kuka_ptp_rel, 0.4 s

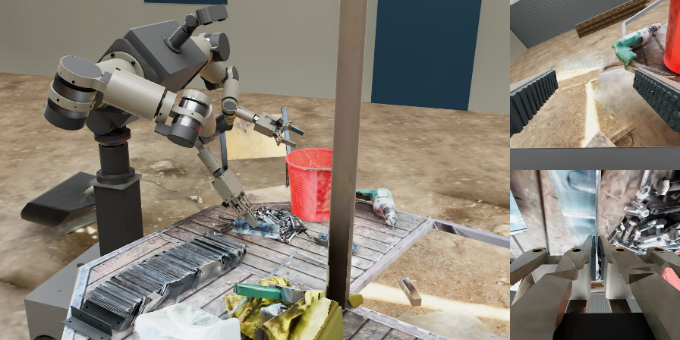R joints 19 111 137 70 -146 69 -57, 387 -102 67, 60 3 -80, -6 100 -1, 2. L joints 35 31 -10 -117 58 69 -94, 370 464 172, 94 3 -34, -9 -94 -32, 76. Camera 966 -1674 852, -32 88 -34, 94 34 0

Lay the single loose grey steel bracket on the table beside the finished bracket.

R: PTP_REL {A1 -1.05, A2 -1.36, A3 7.16, A4 -22.26, A5 5.76, A6 -15.45, A7 -19.58}
R: GRIP(0.0)
